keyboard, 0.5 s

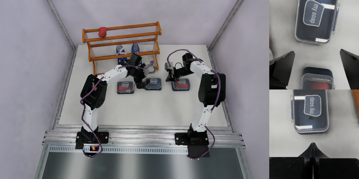R 214 890 543, -79 61 5, 7 0 100, 0. L 49 885 531, 65 75 11, 18 -1 -98, 94. Camera 960, -1 88 47, 100 1 0

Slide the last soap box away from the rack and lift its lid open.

-
